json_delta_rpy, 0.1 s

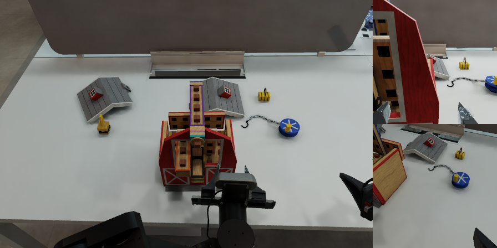R 278 -318 228, 80 44 -41, 46 -88 -5, 87. L 324 -80 143, 100 -6 3, -6 -100 1, 60. Camera -1 -1 701, 64 4 -77, 2 -100 -3

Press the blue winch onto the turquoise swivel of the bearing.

{"right": {"position": {"x": 12.7, "y": -3.0, "z": -0.9}, "rotation": {"roll": -0.5, "pitch": 1.5, "yaw": 0.5}}, "left": {"position": {"x": -8.4, "y": 0.2, "z": 9.6}, "rotation": {"roll": 0.0, "pitch": -0.1, "yaw": -1.8}}}
